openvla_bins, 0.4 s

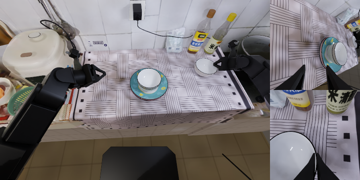R 451 -144 670, -22 -16 96, 98 -8 21, 3. L -147 -63 511, 53 -18 83, 78 -26 -56, 38. Base. Camera 572, -1 -49 -87

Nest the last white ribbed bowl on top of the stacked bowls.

125 127 129 129 127 128 0 128 128 128 128 128 128 102 128 128 128
